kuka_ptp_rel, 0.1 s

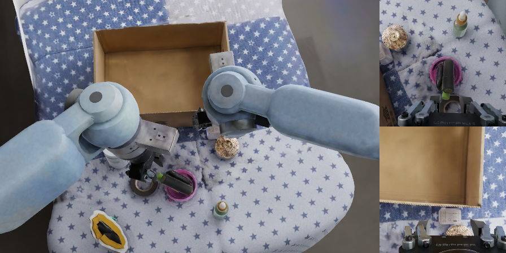R joints 17 54 -64 92 150 -26 72, 518 -122 82, 19 -1 -98, -5 -100 0, 63. L joints -11 -59 51 -92 3 31 80, 433 19 108, -9 -18 -98, -88 48 -1, 29. Camera 171 5 1118, 32 -6 -94, -19 -98 0

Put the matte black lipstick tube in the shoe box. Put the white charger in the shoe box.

R: PTP_REL {A1 -0.97, A2 0.55, A3 -0.40, A4 -1.31, A5 -1.43, A6 0.03, A7 -1.39}
R: GRIP(62.1)
L: PTP_REL {A1 -0.16, A2 -0.51, A3 2.21, A4 0.70, A5 -1.10, A6 -0.03, A7 -2.51}
L: GRIP(26.1)
